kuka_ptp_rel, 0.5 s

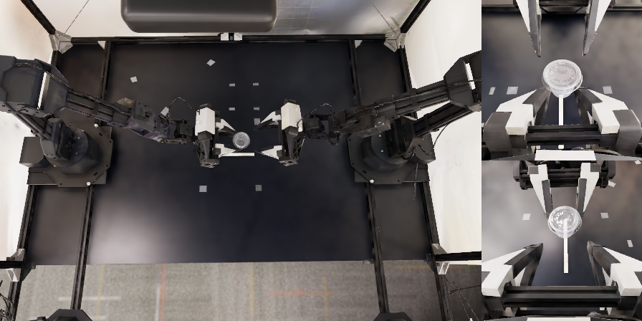R joints 0 -14 58 6 -14 -4, 2 -80 137, 0 86 -50, 100 -1 -1, 57. L joints 0 8 41 -1 -22 1, 2 -23 114, 1 -89 -45, -100 -1 0, 30. Camera -311 -27 975, 29 0 -96, -1 -100 0

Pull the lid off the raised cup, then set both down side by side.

R: PTP_REL {A1 -0.22, A2 2.58, A3 -2.84, A4 -0.75, A5 0.24, A6 0.58}
R: GRIP(57.9)
L: PTP_REL {A1 -0.01, A2 -0.21, A3 0.13, A4 -0.08, A5 -0.33, A6 0.11}
L: GRIP(0.0)
